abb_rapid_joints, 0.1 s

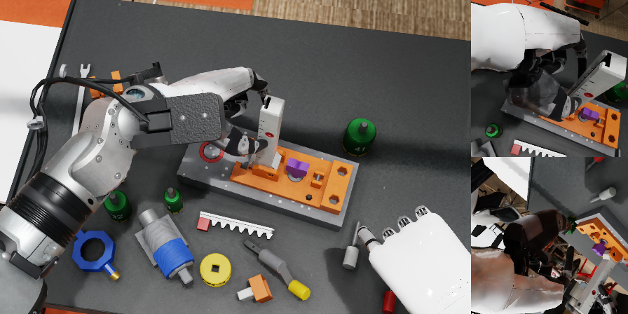R joints 9 -76 15 -16 -54 -9 -22, 282 -167 134, 49 16 -86, 53 73 43, 29, tips 11 82 183, 0 127 183, -11 82 116, -28 85 117, -46 87 119. L joints -59 25 -35 33 4 16 -30, 408 -26 133, -12 -69 -72, -99 16 2, 20, tips 6 -83 183, -4 -122 179, -16 -84 118, -33 -83 117, -51 -87 118. Camera 93 -33 765, 40 6 -91, 14 -99 0
T_ROB_R: MoveAbsJ [9.4,-76.1,14.8,-16.3,-54.4,-9.5,-22.1], vmax, fine, tool0;
T_ROB_R: g_MoveTo 29.4;
T_ROB_R: Set_thumb [10.6,82.4,183.0];
T_ROB_R: Set_index [-0.3,126.8,182.7];
T_ROB_R: Set_middle [-10.7,82.2,116.2];
T_ROB_R: Set_ring [-28.0,84.6,116.9];
T_ROB_R: Set_little [-46.0,86.9,118.8];
T_ROB_L: MoveAbsJ [-59.3,25.1,-35.2,33.0,4.0,16.0,-30.4], vmax, fine, tool0;
T_ROB_L: g_MoveTo 20.5;
T_ROB_L: Set_thumb [6.1,-82.9,183.2];
T_ROB_L: Set_index [-4.1,-122.1,179.1];
T_ROB_L: Set_middle [-15.6,-83.6,118.0];
T_ROB_L: Set_ring [-33.0,-83.1,116.6];
T_ROB_L: Set_little [-50.8,-86.7,117.7];

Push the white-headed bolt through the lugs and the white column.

T_ROB_R: MoveAbsJ [4.6,-71.4,22.7,-12.9,-72.1,-7.6,-24.7], vmax, fine, tool0;
T_ROB_R: g_MoveTo 38.1;
T_ROB_R: Set_thumb [10.6,82.7,182.9];
T_ROB_R: Set_index [-0.3,126.5,182.6];
T_ROB_L: g_MoveTo 0.0;
T_ROB_L: Set_thumb [6.1,-82.3,183.3];
T_ROB_L: Set_middle [-15.6,-83.6,117.9];
